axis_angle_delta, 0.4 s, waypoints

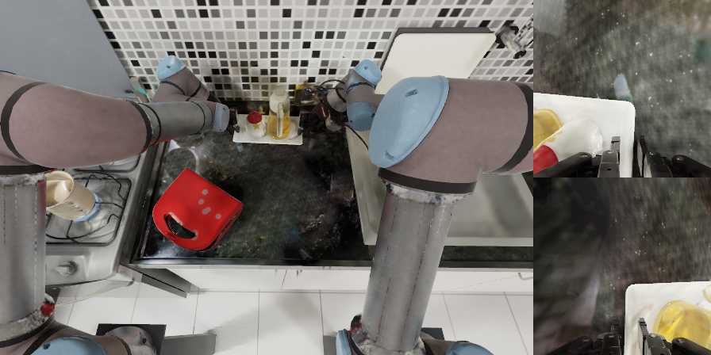R 694 -120 166, 2 50 -87, 3 87 50, 20. L 706 130 165, -1 -50 -86, 4 86 -50, 20. Camera 74 -4 948, 48 1 -87, 1 -100 -1

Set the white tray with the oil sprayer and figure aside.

right position: -0.1 0.4 -0.7; rotation: 0.48 0.38 -0.79 0.6; gripper: 2.0
left position: -0.2 -0.3 -0.6; rotation: 0.77 0.46 -0.44 0.5; gripper: 1.9
